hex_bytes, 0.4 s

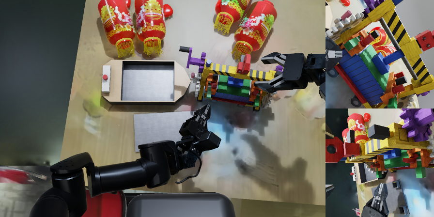R 280 872 318, -74 65 19, -29 -4 -96, 69. L 142 1065 260, 41 26 87, 75 45 -49, 0. Camera 1162, 0 97 24, 100 0 0

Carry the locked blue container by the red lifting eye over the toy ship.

7BB79B7F67CF871772587800800800800800800FFF
